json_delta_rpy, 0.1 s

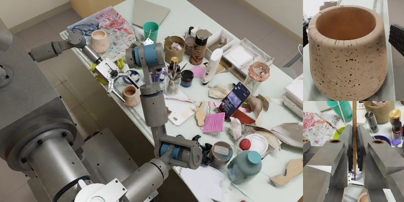R 509 91 284, 54 50 -67, 34 -86 -37, 4. L 401 76 49, 18 -89 -41, -98 -20 -1, 92. Camera 54 -508 1086, 33 41 -85, 78 -62 0

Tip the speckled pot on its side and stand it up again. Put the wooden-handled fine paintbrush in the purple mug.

{"right": {"position": {"x": 7.3, "y": 14.1, "z": -7.2}, "rotation": {"roll": -3.6, "pitch": -2.9, "yaw": 3.6}, "grip": 0.00}, "left": {"position": {"x": -0.6, "y": 2.9, "z": 4.1}, "grip": 1.00}}
